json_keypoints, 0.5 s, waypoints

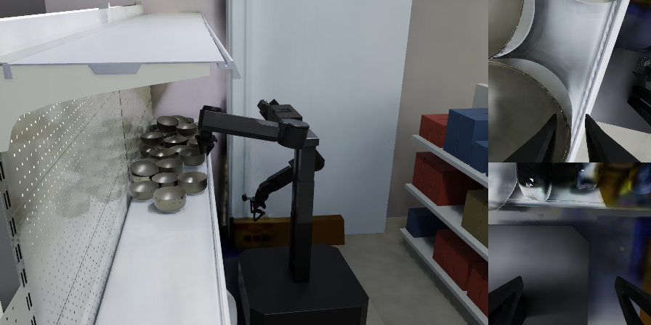R 214 -232 -362, 35 0 -94, 0 -100 1, 99. L 485 -142 51, 11 -15 -98, -98 -20 -8, 30. Base. Camera 568 2038 795, -12 -93 -34, -99 13 0
{"right": {"points": [172.2, -231.0, -249.9, 213.6, -171.9, -362.8, 214.0, -291.2, -362.1]}, "left": {"points": [471.4, -124.0, 168.8, 460.8, -146.8, 48.9, 509.3, -136.7, 53.0]}, "base": [0.0, 0.0, 0.000]}

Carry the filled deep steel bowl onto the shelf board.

{"right": {"points": [172.4, -230.9, -249.6, 213.8, -171.9, -362.6, 214.2, -291.2, -361.7]}, "left": {"points": [473.4, -123.8, 169.2, 477.3, -143.7, 50.5, 496.8, -139.5, 52.1]}}
